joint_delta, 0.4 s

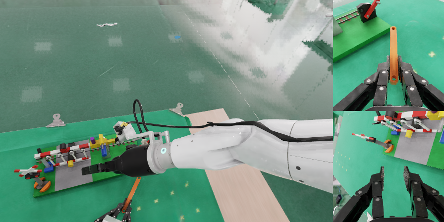R joints 99 -62 -120 62 -3 -25 45, 496 58 165, 28 75 -61, 28 -67 -69, 33. L joints -38 69 90 -71 78 -43 -25, 413 -30 49, 76 -47 -44, -56 -82 -9, 13. Camera 231 -48 742, 59 -23 -77, -24 -97 9

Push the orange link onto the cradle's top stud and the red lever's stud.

R632557440527551352664499 L526480511550651347543487
